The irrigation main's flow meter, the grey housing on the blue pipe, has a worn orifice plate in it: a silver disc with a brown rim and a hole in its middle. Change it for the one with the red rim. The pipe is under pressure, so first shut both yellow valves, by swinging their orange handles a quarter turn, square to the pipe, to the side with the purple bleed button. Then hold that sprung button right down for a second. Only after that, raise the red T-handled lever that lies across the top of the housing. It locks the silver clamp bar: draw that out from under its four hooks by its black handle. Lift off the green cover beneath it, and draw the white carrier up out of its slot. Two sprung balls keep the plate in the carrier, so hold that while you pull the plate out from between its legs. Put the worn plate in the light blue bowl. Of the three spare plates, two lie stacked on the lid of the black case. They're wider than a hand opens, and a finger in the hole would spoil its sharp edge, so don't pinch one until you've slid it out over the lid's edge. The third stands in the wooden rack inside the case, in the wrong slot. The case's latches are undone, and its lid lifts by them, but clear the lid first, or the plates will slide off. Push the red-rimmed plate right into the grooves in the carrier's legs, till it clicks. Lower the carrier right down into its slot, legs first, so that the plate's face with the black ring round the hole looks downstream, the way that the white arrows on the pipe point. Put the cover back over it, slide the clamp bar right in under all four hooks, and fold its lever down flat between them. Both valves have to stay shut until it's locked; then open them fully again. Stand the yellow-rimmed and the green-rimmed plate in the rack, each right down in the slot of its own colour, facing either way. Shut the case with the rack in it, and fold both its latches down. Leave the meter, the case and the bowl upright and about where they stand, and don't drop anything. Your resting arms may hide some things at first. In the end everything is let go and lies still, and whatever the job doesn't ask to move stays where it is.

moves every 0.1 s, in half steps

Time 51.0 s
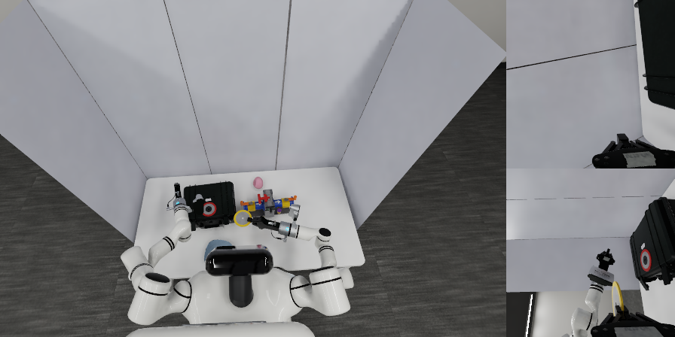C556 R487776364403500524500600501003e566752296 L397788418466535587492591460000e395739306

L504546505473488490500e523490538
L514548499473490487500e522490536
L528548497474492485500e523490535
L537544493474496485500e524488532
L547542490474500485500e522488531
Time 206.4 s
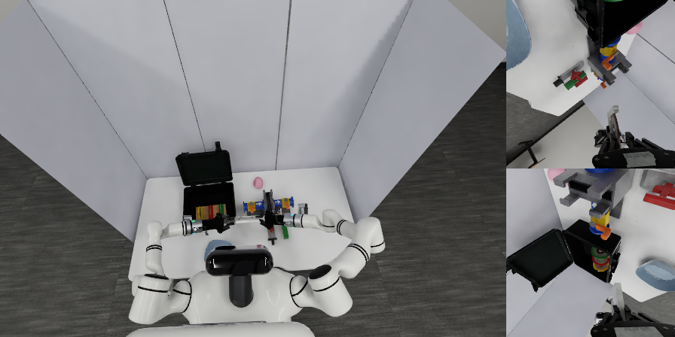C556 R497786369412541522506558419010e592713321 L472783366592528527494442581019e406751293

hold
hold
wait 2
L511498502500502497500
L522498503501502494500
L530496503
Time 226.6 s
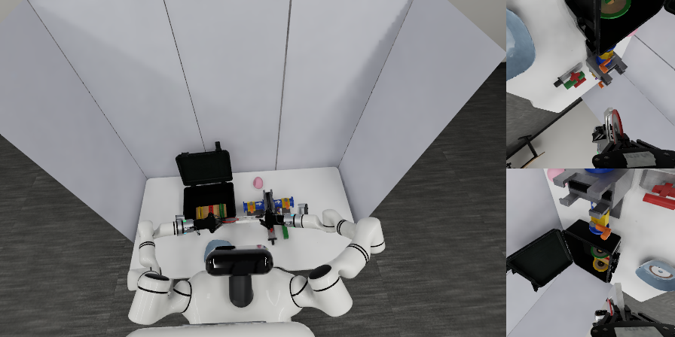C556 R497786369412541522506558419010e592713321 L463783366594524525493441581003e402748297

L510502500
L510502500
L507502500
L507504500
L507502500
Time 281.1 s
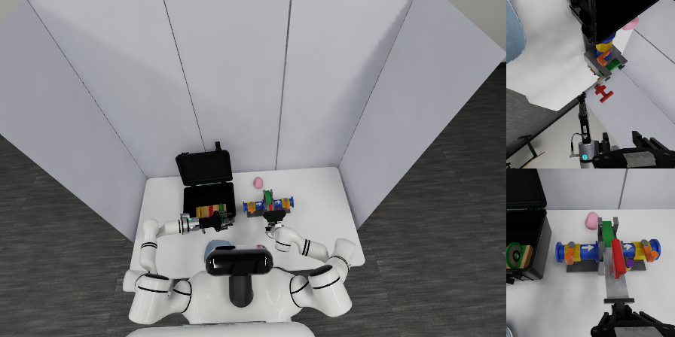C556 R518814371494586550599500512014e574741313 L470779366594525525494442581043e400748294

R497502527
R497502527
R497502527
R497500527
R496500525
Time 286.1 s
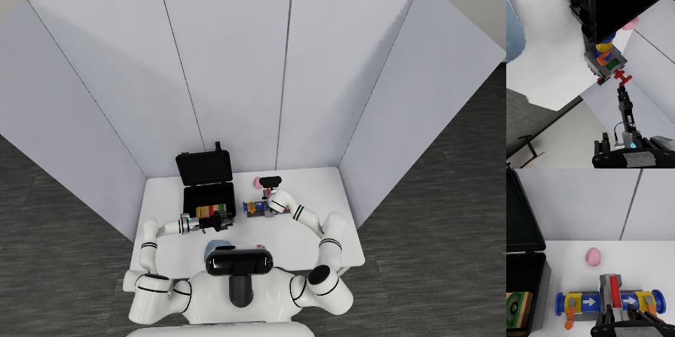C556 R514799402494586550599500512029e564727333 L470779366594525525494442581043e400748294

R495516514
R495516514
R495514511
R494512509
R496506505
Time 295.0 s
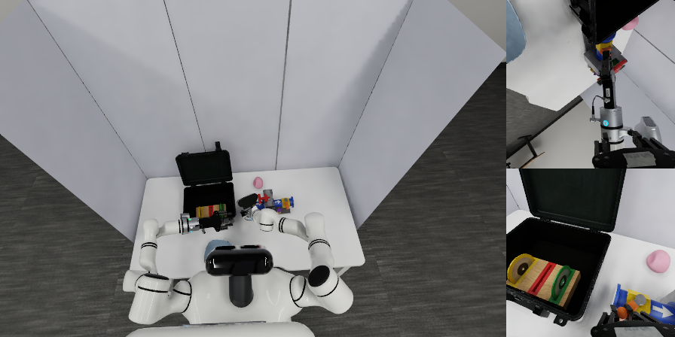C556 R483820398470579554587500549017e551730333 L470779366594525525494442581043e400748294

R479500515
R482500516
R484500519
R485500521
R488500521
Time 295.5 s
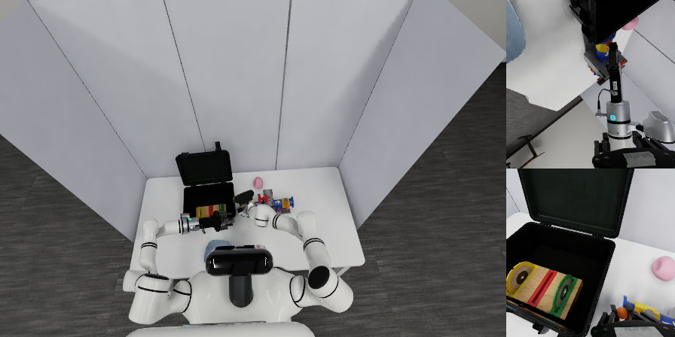C556 R478820403470579554587500549017e544729334 L470779366594525525494442581043e400748294

R489500523
R493500518
R495500514
R497500510
R499500508
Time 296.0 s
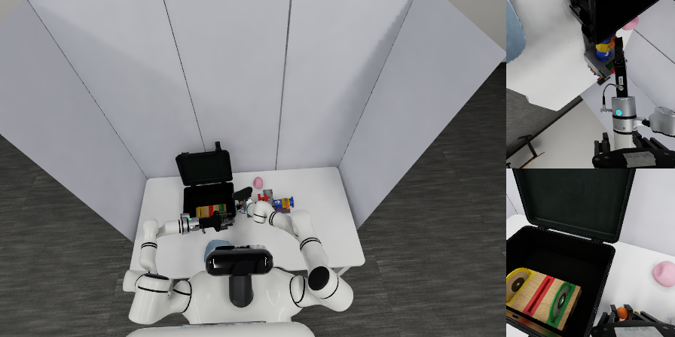C556 R477820406470579554587500549017e540728335 L470779366594525525494442581043e400748294

R499500506
R499500506
R499500506e491490504
Re494490505
R500498503500502500514
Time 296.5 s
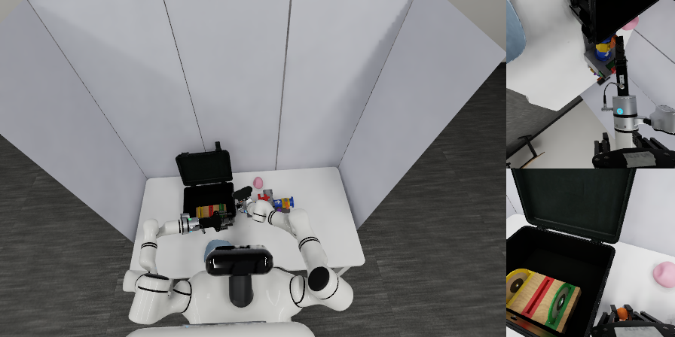C556 R477820407471579554588500548019e538727335 L470779366594525525494442581043e400748294

R501498502500502500509
R498498501500500500505
R496498501
hold
hold
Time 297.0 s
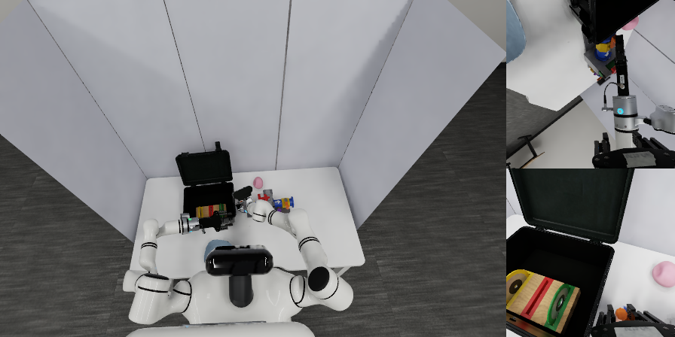C556 R477820407471579554588500548026e538726336 L470779366594525525494442581043e400748294

R499488498
R500476497
R503470500
R505470504
R503470500
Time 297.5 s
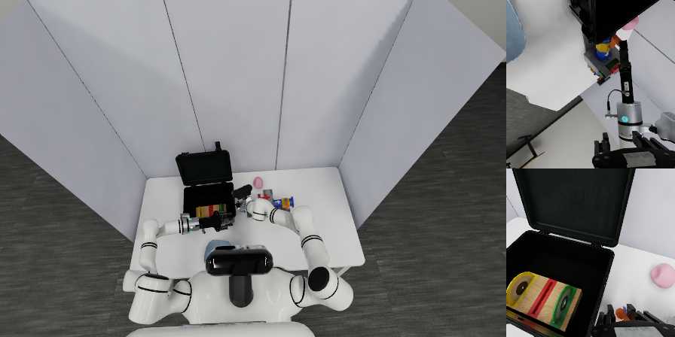C556 R477815406471579553588500548026e541724337 L470779366594525525494442581043e400748294

R503470500
R503470500
R504470502
R503470500
R503470500
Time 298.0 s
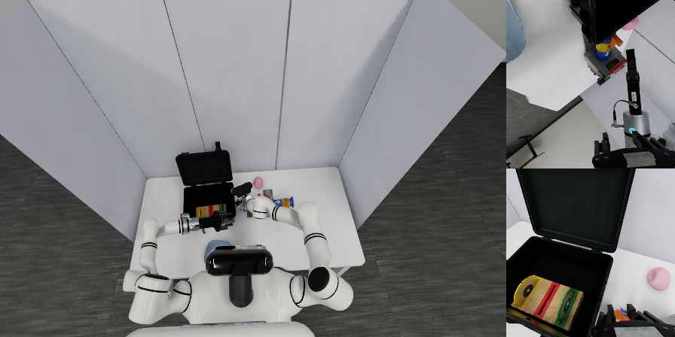C556 R477808405471579554588500548026e545720339 L470779366594525525494442581043e400748294

R501480502
R502492503
hold
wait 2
R527500503498504501500e520500500
R596504509493518500500e565498497
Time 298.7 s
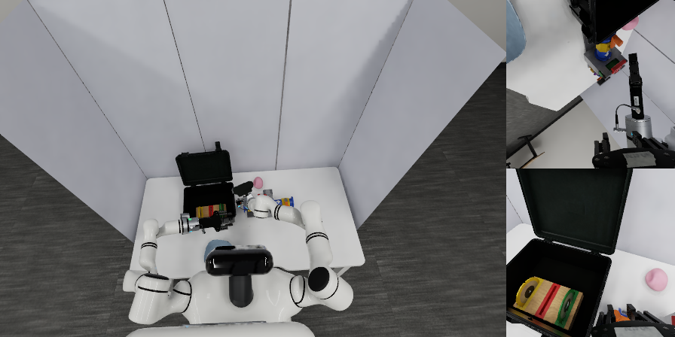C556 R481806405471579553589501546026e550719339 L470779366594525525494442581043e400748294

R684510511489536498500e615496485
R749512498486546495500e650490467
R764508475486544491500e654482449
R732504459487538489500e629476443
R653502462492524493500e582480457
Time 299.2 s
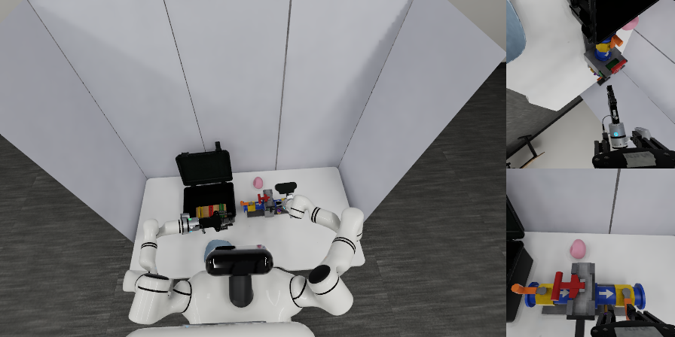C556 R534808400493586550599500514026e579716331 L470779366594525525494442581043e400748294

R564500483498510497500e536490478
R515498497
hold
hold
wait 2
R500512503
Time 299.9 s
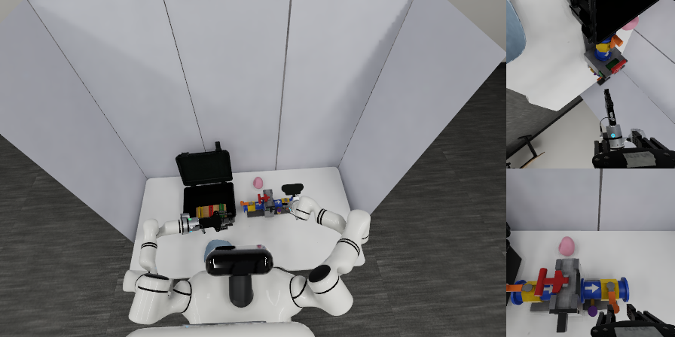C556 R539808399495586550599500511026e583715329 L470779366594525525494442581043e400748294

R499522506
R498530504
R497530502
R497528502
R495528504
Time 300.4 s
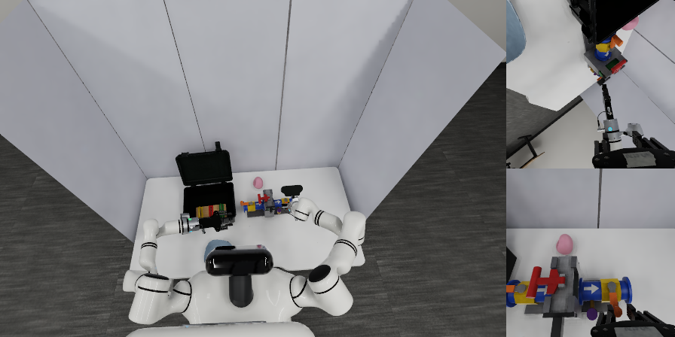C556 R539814401495586550599499511026e581719329 L470779366594525525494442581043e400748294

R496530505
R496530505
R497524502
R496518498
R498512497
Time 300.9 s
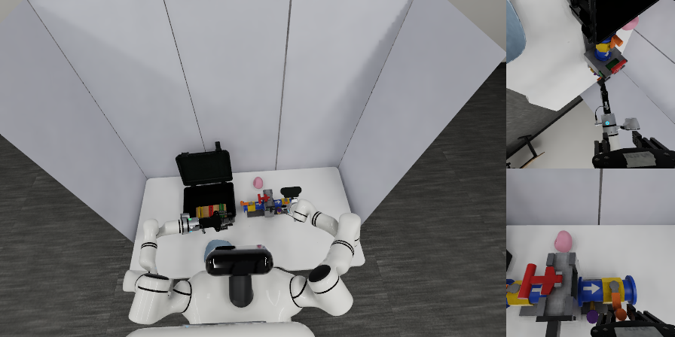C556 R539820402495586550599500511026e578722329 L470779366594525525494442581043e400748294

R499506498
R499502498498500501487
R499502498498500501487
R500502500500500500492
hold
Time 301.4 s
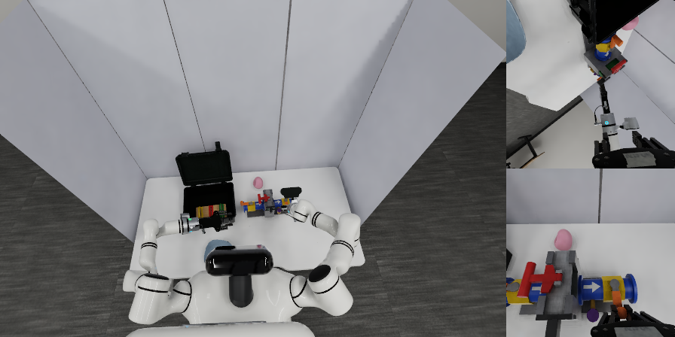C556 R539820401494587550599500511016e578722329 L470779366594525525494442581043e400748294

hold
hold
R510500503
R519500506
R527500510
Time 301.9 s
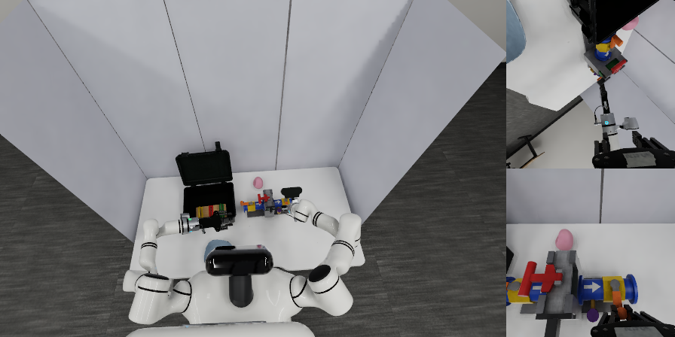C556 R539820402493587550599501513016e579722329 L470779366594525525494442581043e400748294

R534500512
R536500516
R532500516
R527500517
R523500518
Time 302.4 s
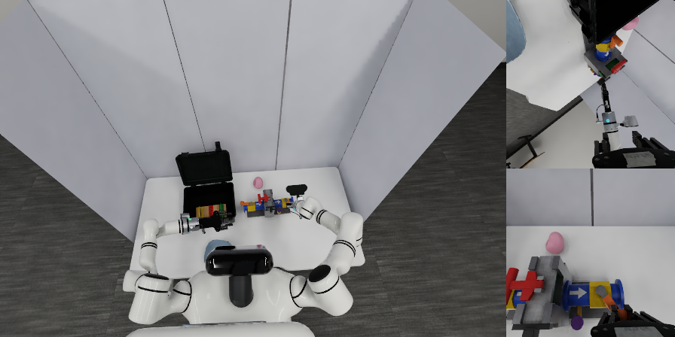C556 R546820405494586550599500512016e579720329 L470779366594525525494442581043e400748294

R520500520
R518500521
R514500522
R512500523
R508500524
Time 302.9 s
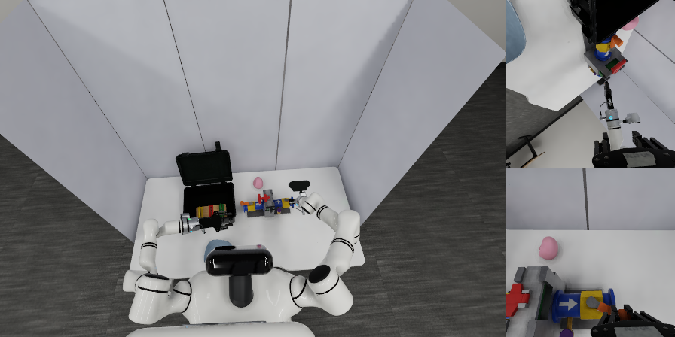C556 R549820411494587550599500512016e577719331 L470779366594525525494442581043e400748294

R505500524
R503500520
R501500514
R500500510
R500500507
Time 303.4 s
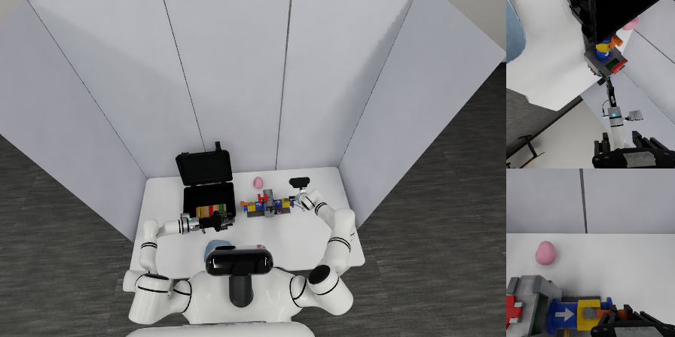C556 R550820415494587550599500512016e574720333 L470779366594525525494442581043e400748294

R500500507
R499500508
R499500506
hold
R500500500500500500511
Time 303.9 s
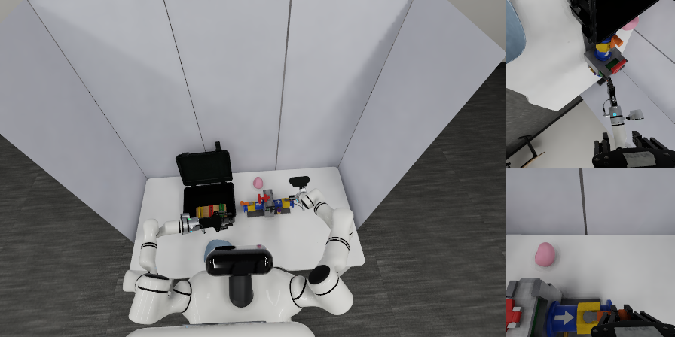C556 R550820416494587550599500512017e573720333 L470779366594525525494442581043e400748294

R500500500500500500510
R500500500500500500507
hold
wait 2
R499488498
R500476497
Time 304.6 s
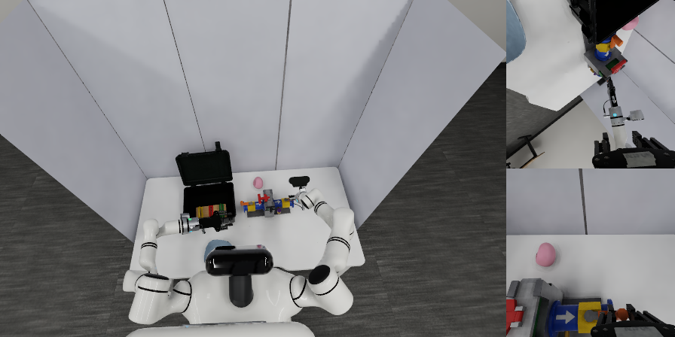C556 R549819415494587550599500511025e573719333 L470779366594525525494442581043e400748294

R503470498
R504470499
R503470498
R503470498
R503470500
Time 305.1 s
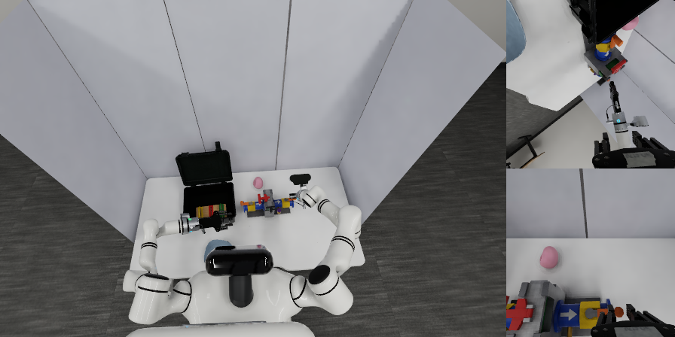C556 R549812414494587549599500511025e578714333 L470779366594525525494442581043e400748294

R503470500
R502468499
R502468499
R503480500
R502492503
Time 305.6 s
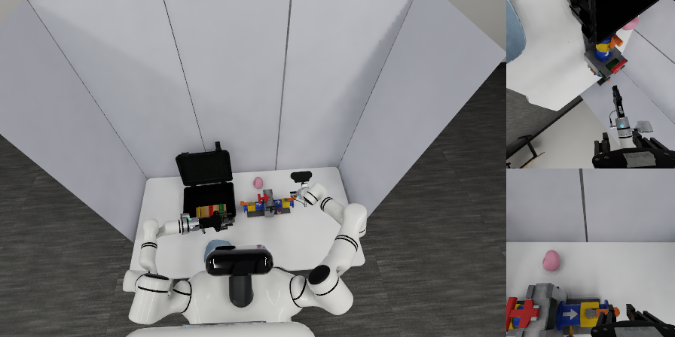C556 R550807414494587550599500512025e580710333 L470779366594525525494442581043e400748294

hold
hold
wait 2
L501496504500498497500e500500500
L499486518499494496500e500500503
L494474539500488493500e498498504
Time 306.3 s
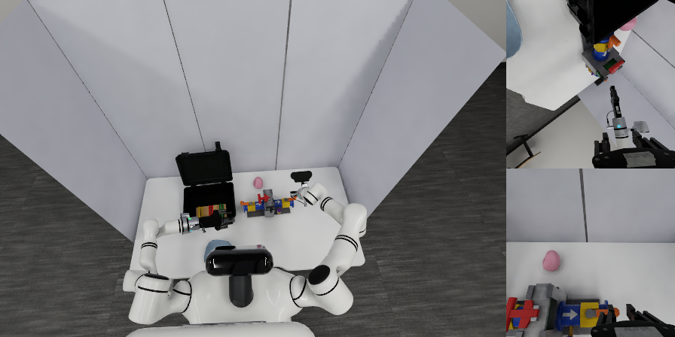C556 R550806414494587550599500512025e580710333 L469778369593523528490443581043e400747294

L491456561502482489500e496496508
L485442578501476484500e494494509
L476430589500472480500e493492510
L468418598499468476500e491492512
L456406609497464472500e492490513
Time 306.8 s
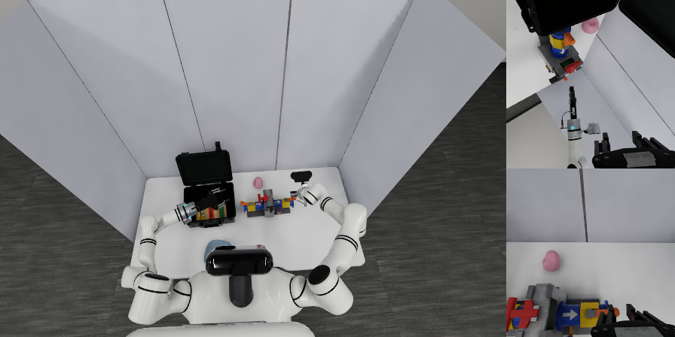C556 R550806414494587550599500512025e580710333 L463760391586507551460448575043e398746297

L444398613495462466500e492488516
L430390614494460462500e490486517
L416394611491458457500e490486517
L400396608487458452500e491484519
L388406602484460447500e491482522
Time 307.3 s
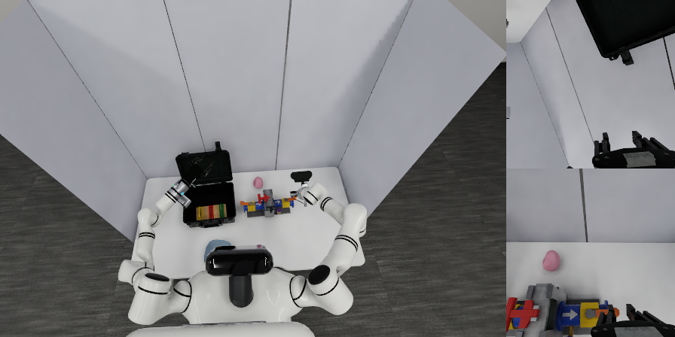C556 R550806414494587550599500512025e580710333 L441733420559484579420479556043e396742301

L380418593483462443500e489482523
L377436585479464441500e491480522
L375458577474466437500e491480522
L380478566473468436500e490480520
L391500555473470436500e491480519
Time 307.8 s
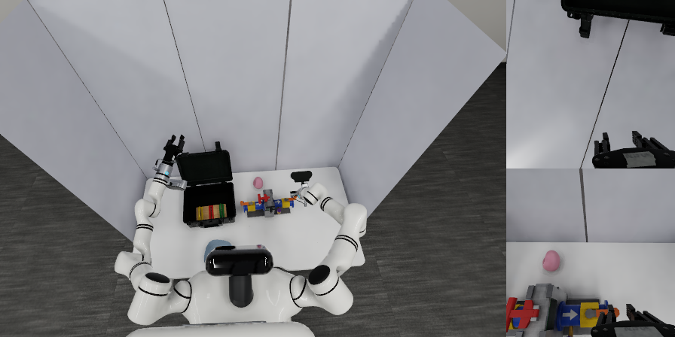C556 R550806414494587550599500512025e580710333 L409722440519481596412539525043e394737307

L404520545470474435500e493480520
L422538535466478433500e491478519
L439552525466480436500e493478518
L462564516465484439500e496480518
L480572507464486444500e495480516
